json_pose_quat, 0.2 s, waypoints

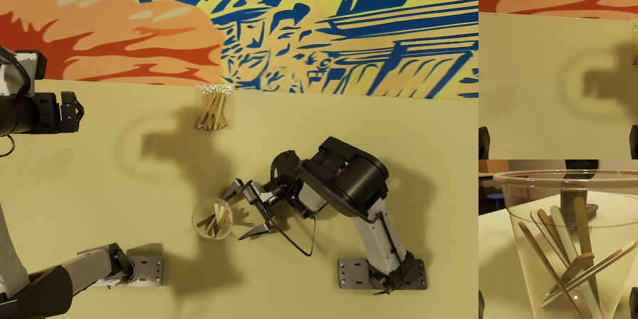R 122 41 56, -54 84 -4, 84 54 1, 98. L 277 364 326, 49 3 -87, 2 -100 -2, 98. Camera -3 -5 880, 32 4 -95, 1 -100 -3
{"right": {"position": [0.122, 0.041, 0.056], "rotation": [0.606, -0.344, -0.635, -0.333], "gripper": 0.098}, "left": {"position": [0.277, 0.364, 0.326], "rotation": [0.015, -0.967, -0.007, -0.255], "gripper": 0.098}}

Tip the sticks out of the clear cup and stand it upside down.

{"right": {"position": [0.116, 0.071, 0.044], "rotation": [0.606, -0.356, -0.632, -0.327]}}
